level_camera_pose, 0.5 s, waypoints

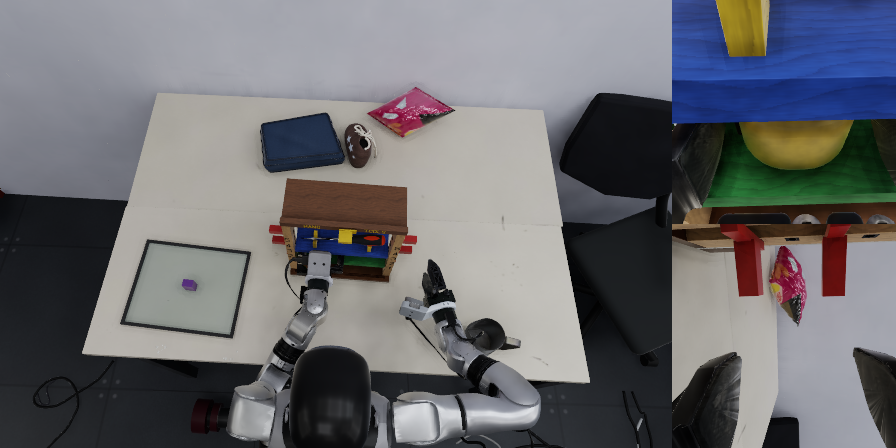R 231 980 333, -19 13 97, -2 -99 13, 63. L -14 1003 403, 7 20 98, 100 0 -8, 76. Camera 1096, 2 91 42, 100 -2 0
R558745333481513597498401513063 L497751351507520598600500492076

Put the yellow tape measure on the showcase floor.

R558745333481514597499401514063 L496751352507519598600499493050
